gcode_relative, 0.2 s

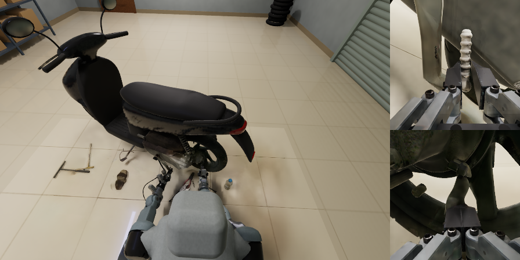R 614 -47 205, 97 6 -22, 6 -100 2, 0. L 554 218 209, 94 -34 -8, -21 -73 65, 13. Camera -63 9 1483, 64 2 -76, 5 -100 2

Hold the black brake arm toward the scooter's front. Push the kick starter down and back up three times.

T1 G91 G1 X0.0 Y0.0 Z0.0 A-0.2 B0.0 C0.0 S0.0
T2 G91 G1 X-4.2 Y-10.7 Z18.7 A-7.4 B3.3 C-0.5 S0.0
